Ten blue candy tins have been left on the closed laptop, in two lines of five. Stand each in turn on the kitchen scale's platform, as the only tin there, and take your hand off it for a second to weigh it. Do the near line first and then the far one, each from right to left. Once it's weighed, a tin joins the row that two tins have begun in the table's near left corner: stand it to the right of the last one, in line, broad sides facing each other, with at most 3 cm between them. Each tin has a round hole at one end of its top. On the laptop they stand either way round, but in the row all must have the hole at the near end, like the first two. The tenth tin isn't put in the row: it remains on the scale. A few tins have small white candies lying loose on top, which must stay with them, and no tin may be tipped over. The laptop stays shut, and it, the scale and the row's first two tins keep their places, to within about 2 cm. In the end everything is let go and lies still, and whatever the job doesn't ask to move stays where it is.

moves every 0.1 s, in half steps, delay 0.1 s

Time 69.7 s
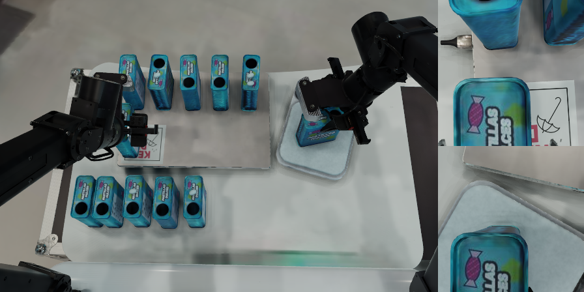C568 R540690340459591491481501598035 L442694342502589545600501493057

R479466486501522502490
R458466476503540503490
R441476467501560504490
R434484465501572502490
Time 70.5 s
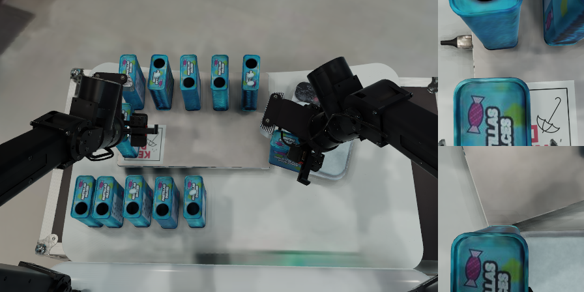C568 R520686323465592517546501589035 L442694342502589545600501493057

R429488470506588504490
R431490470506588506490
R431492468506588506490
R431496468506590506490
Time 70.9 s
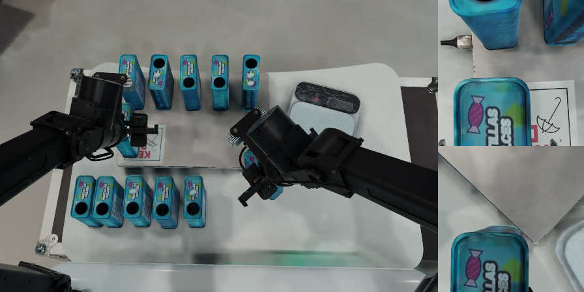C568 R509686315477592531579499561035 L442694342502589545600501493057

R435500468506586504490
R443506468508584504490
R458518476507568502490
R469526483507556502490
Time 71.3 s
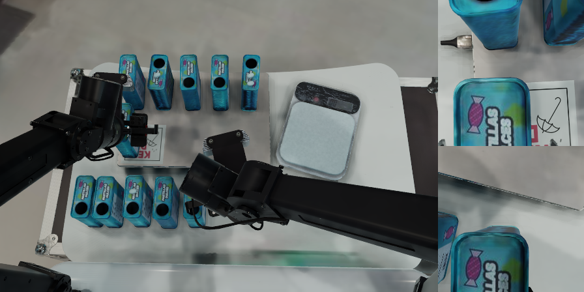C568 R495689306495592539598498518035 L442694342502589545600501493057

R485532499507534502490
R494534508509518503490
R496526514509508503490
R496518514509504503490
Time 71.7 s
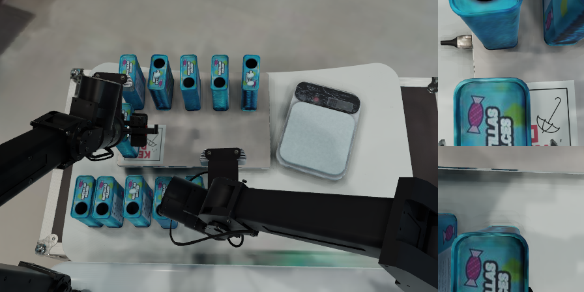C568 R493696303503592539600497500035 L442694342502589545600501493057

R496512514509502503490
R496512514507502502490
R499510509
R499508504
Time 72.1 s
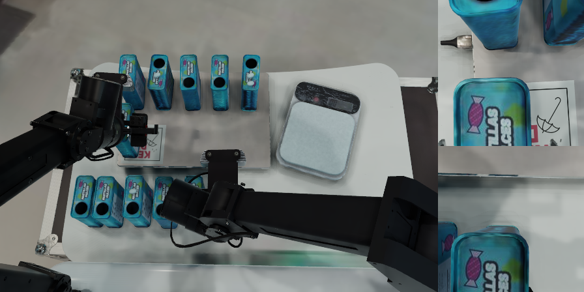C568 R492698305502591542600499499035 L442694342502589545600501493057

R501508502
R501508502
R501508502
R503508501
R503508501
R501508502
R501508502500502500514 L500500500500500500467
R501508502500502500509 L500500500500500500467
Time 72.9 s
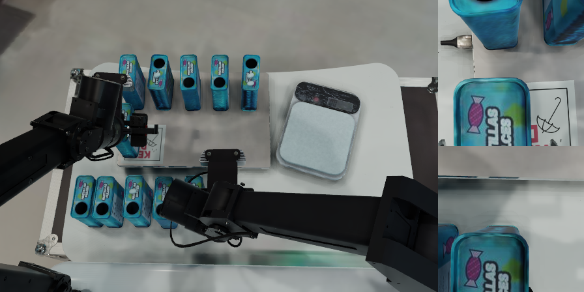C568 R492699305502591542600499499036 L442694342502589545600501493050

R501504502502502499505 L500500500500500500480
R497496505 L500500500500500500489
R499496504 L500500500500500500489
R499496504 L500500500500500500489
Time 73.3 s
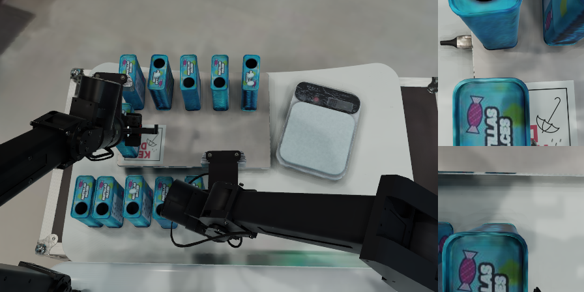C568 R493700305503591541600498498044 L442694342503589545600501493035

R501474502 L504484501
R501452502 L506468500
R500418500 L540462500502508499490
R502400499 L573468499503514501490
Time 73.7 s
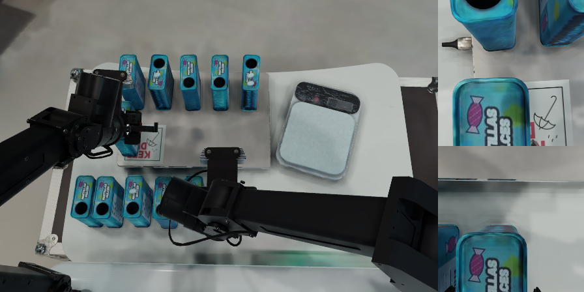C568 R492694305502591542600499498044 L444690342503589545600501492035

R520420498 L610480496500520500490
R539450498499502498500 L625488497499520503490
R581474497499510496500 L633494497499522503490
R613480497499514498500 L633494497501522502490
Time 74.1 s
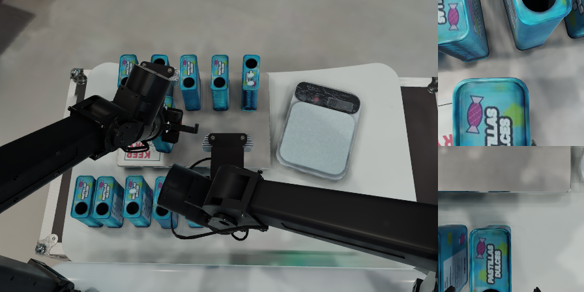C568 R496681305502590543600500496044 L466686341510589544597501476035

R635486496499516498500 L634494499501520502490
R640492497499518498500 L634492499501520502490
R642496496499518498500 L634494499503522501490
R642496496499516498500 L632494497503522501490
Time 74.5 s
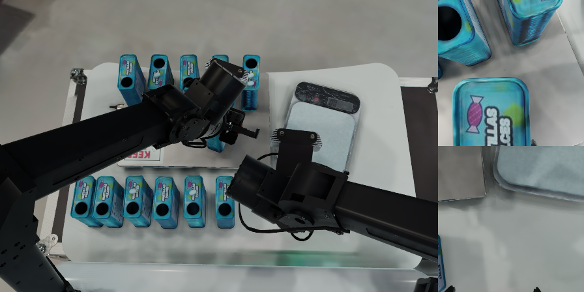C568 R522678305508590542599499483044 L494685341518589542592500460035

R641496494497514499500 L634494499501524502490
R640498492496514499500 L634492499501524502490
R640498491496512499500 L631496496501524502490
R640498491497512499500 L627498490499524503490
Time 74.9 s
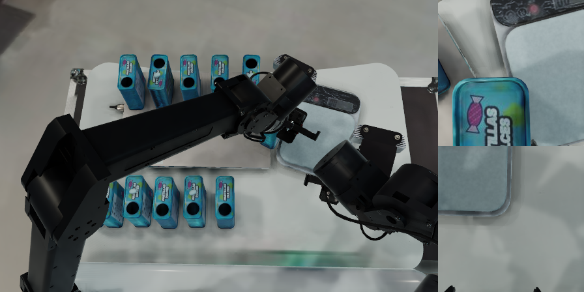C568 R551676305513590542595500469044 L521684342525589539584500446035

R634498491497510499500 L594506493499520503490
R625498491496506499500 L563510492499514503490
R592498493496500499500 L527514498501506504490
R561498499498496501500 L506518500
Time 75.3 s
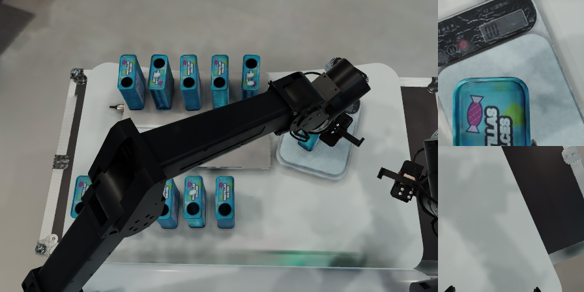C568 R578675303519590539590500457044 L539686340528589535577500437035

R524500503499494503500 L500516500
R504500505501492502500 L503518501
R495500504501494502500 L503518503
R495500504 L503518503
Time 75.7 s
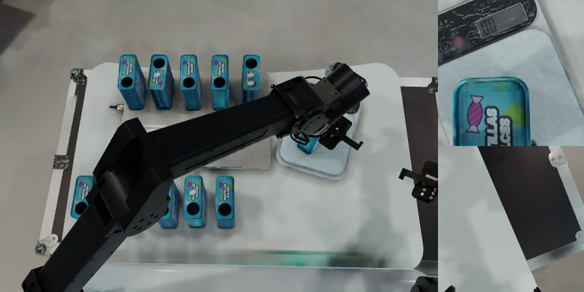C568 R584675303519591538591499458044 L539690340528590535577501436035

R495500504 L503510503
R497500503 L501506502
R497500503 L498506501
L498508501
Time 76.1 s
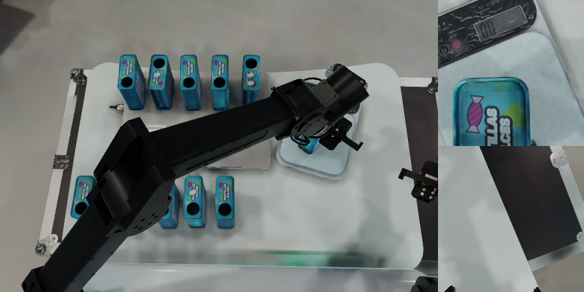C568 R583675303518591538591499458044 L539691340528589535577501436035

L498508501
L498506501
L498506501
L497506499
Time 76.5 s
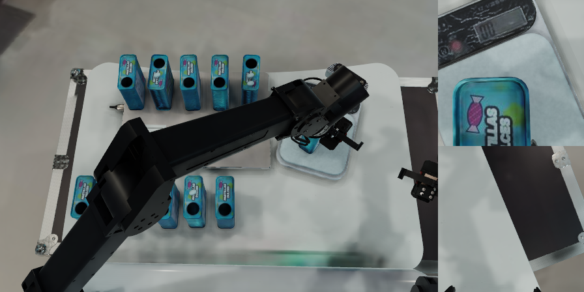C568 R583675303518591538591500459044 L540691341529589536577501436035

L497506499
L498506501
L497506499
L497506499
R500500500500500500511 L496506499498500501517
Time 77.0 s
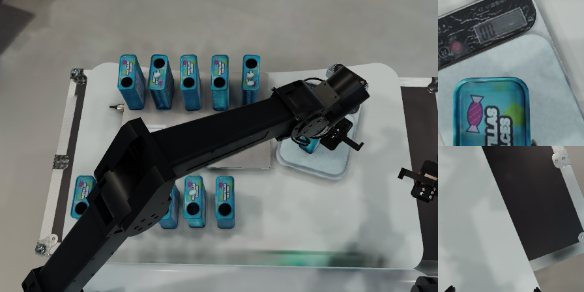C568 R583675303518591538591500459044 L540691341529589536577501436035

R500500500500500500511 L497504499498500501517
R500500500500500500507 L497502499498500501512
L502492499
L502492499
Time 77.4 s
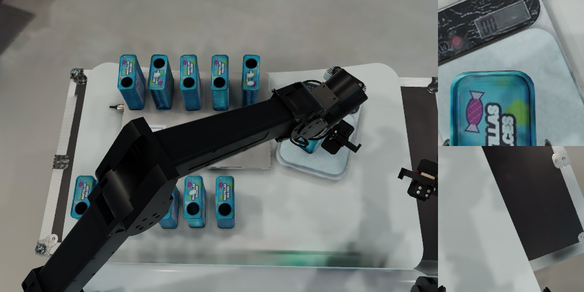C568 R583675303518591538591500459055 L539693340527589536577502437051

L502492499
L502494499
L495474491
L488452483
L478416469
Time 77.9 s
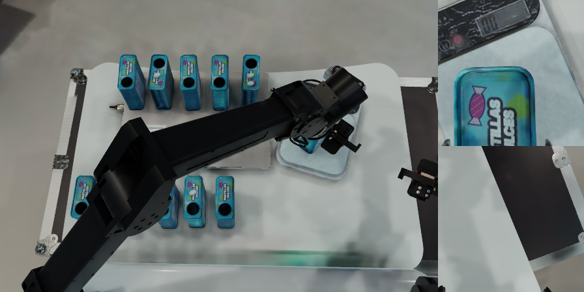C568 R583675303518591538591500459055 L538690340527589535577502436051

L468394458
R481502512500502500500 L462410462
R461502523500506500500 L464438472
R431500546502514499500 L433476488499490504500
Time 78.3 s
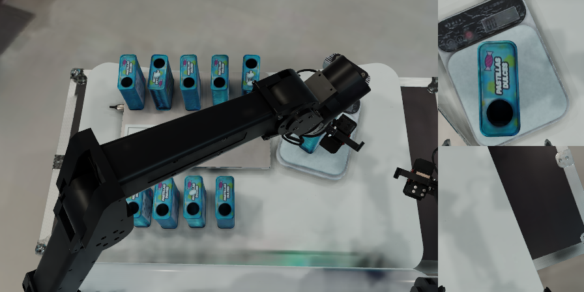C568 R580676304517591538592499460055 L534671333530588536576500435051

R409498563504522499500 L405494497499482504500
R394500574504528501500 L377500510503474501500
R390498577506532500500 L363504519504470499500
R389500578506530498500 L357508519503470497500
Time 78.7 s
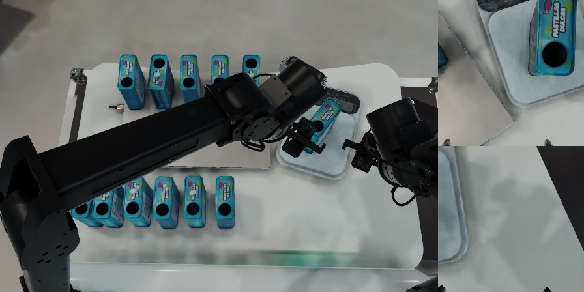C568 R561677316520592535588498453055 L514670331523590537583502444051

R390502575506530498500 L359510518503470497500
R407506564503526497500 L359510518504472499500
R423508554501522497500 L360512516504472499500
R464512537501516496500 L359512514502472499500
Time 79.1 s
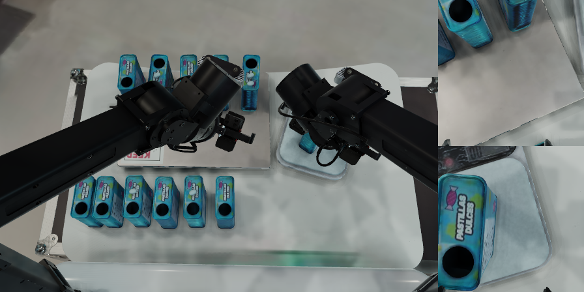C568 R539679331524591533581500441055 L484672334516589542592501462051

R493518523501510496500 L359514514502474499500
R509510510503506495500 L363514513502476499500
R508500506 L367514511502478499500
R507496502 L400510509502484499500
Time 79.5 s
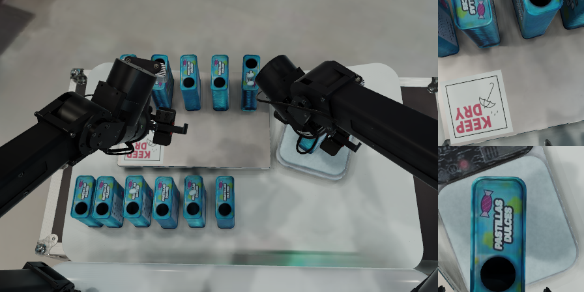C568 R535682335526591531578499437055 L453674336507589545598501483051

R506496500 L430508506500490500500
R508496499 L470506504
R506496498 L492506502
R503498497 L503504501
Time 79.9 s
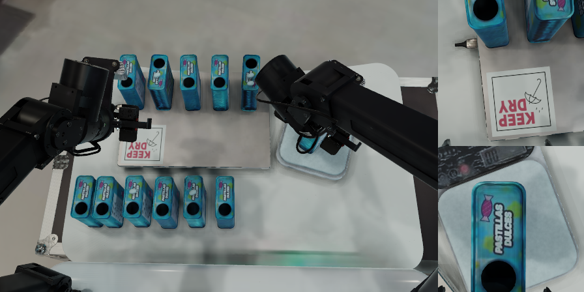C568 R535682336527591532577499436055 L444675337504589546599501488051

L503504501
L502504499
L502504499
L500504500
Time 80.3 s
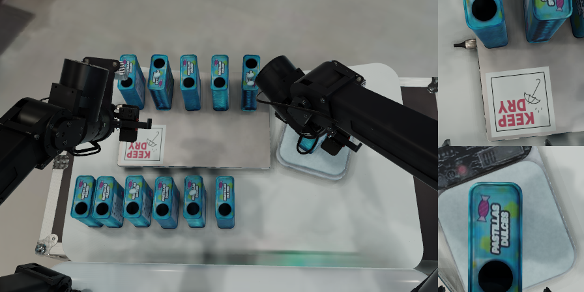C568 R536681335528590532577499436055 L444675337504589546599501488051

hold
hold
R503504503
R504508507
R504512511
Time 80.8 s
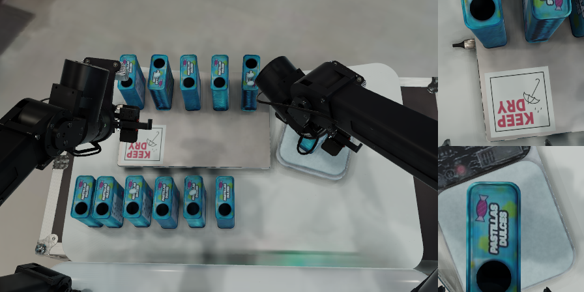C568 R536682335528590532577498436055 L444675337505589546599501487051

R504514513
R504516511
R503514510
R503516510
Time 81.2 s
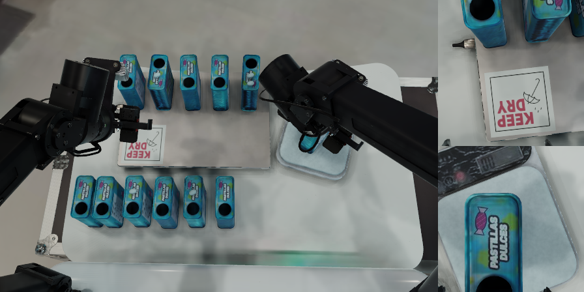C568 R537683337528590532576499436055 L444675337505589546599501487051

R506516511
R506518511
R504516511
R503516510
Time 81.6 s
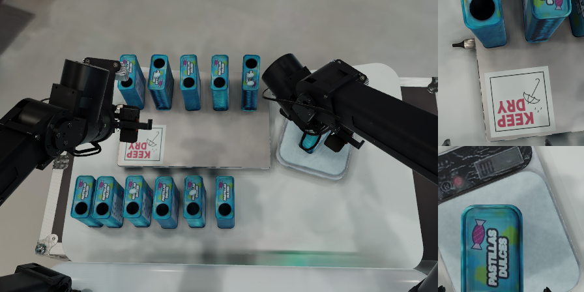C568 R539686339529590532576499435055 L444675337505589546599501487051

R503516510
R503518510
R503518510
R503518510
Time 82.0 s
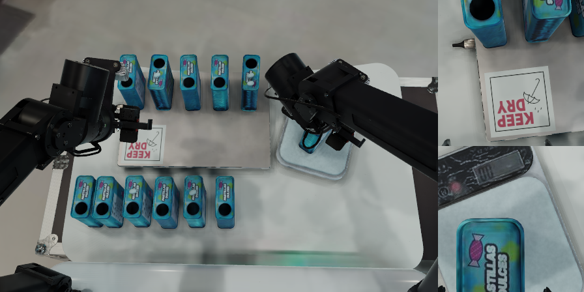C568 R540688340529590533576499435055 L444675337505589546599501487051

R503518510
R500514506
R497508503
R496506501
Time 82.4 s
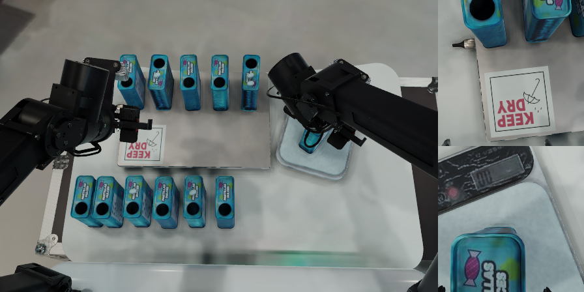C568 R541689341529590533576499435055 L444675337505589546599501487051

R496506499
R496506501
R496506501
R498504501
hold
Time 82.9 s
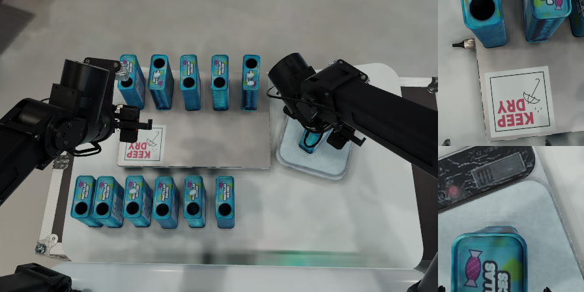C568 R540690341528590532577499436055 L444675337505589546599501487051

hold
hold
R500500500500500500468
R500500500500500500468
